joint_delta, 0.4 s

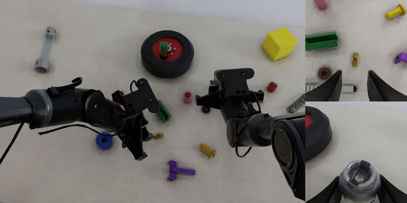R joints 20 122 -47 8 -39 -3, 461 -183 39, 83 18 -52, 22 -98 1, 44. L joints -39 107 -57 -36 18 53, 292 -4 69, 24 -44 -86, -88 -48 1, 31. Camera 10 -61 722, 48 7 -87, 14 -99 0

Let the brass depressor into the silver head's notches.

R500500500500500500456 L489522495485482521499
